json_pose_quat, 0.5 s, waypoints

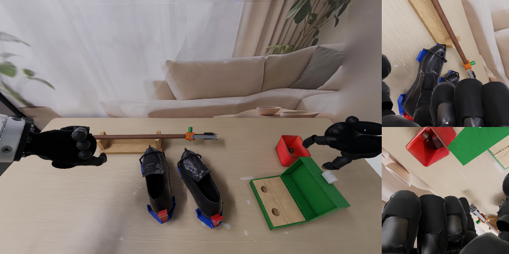R 436 -394 221, -4 27 -96, -95 -30 -5, 50, tips -27 -118 204, -5 -185 211, -4 -124 119, -5 -129 104, 21 -117 96. L 418 280 256, 31 29 -90, 33 -93 -19, 53, tips -32 125 206, -7 185 200, -4 128 108, 4 136 94, 15 128 80. Camera 161 -10 622, 70 1 -72, 0 -100 -1
{"right": {"position": [0.436, -0.394, 0.221], "rotation": [0.098, -0.799, 0.585, 0.094], "gripper": 0.050, "thumb": [-0.027, -0.118, 0.204], "index": [-0.005, -0.185, 0.211], "middle": [-0.004, -0.124, 0.119], "ring": [-0.005, -0.129, 0.104], "little": [0.021, -0.117, 0.096]}, "left": {"position": [0.418, 0.280, 0.256], "rotation": [0.125, -0.965, -0.146, -0.179], "gripper": 0.053, "thumb": [-0.032, 0.125, 0.206], "index": [-0.007, 0.185, 0.200], "middle": [-0.004, 0.128, 0.108], "ring": [0.004, 0.136, 0.094], "little": [0.015, 0.128, 0.080]}}

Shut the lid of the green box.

{"right": {"position": [0.401, -0.460, 0.197], "rotation": [0.137, -0.729, 0.649, 0.166], "gripper": 0.052, "middle": [-0.004, -0.123, 0.120]}, "left": {"gripper": 0.052}}
